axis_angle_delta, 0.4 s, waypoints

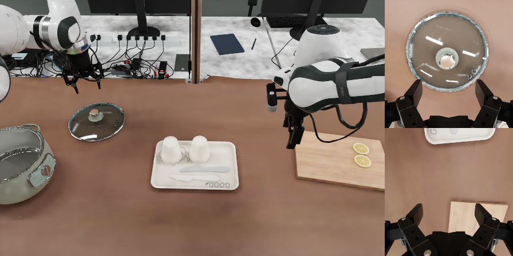R 416 -278 216, 0 -1 -100, 100 -9 0, 87. L 698 422 174, 0 -1 -100, 38 -93 0, 78. Camera -208 6 874, 71 1 -71, 2 -100 0

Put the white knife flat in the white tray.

right position: -0.4 -0.1 0.1; rotation: 0.79 0.48 0.38 0.2; gripper: 8.8
left position: 0.0 0.0 0.0; gripper: 7.8
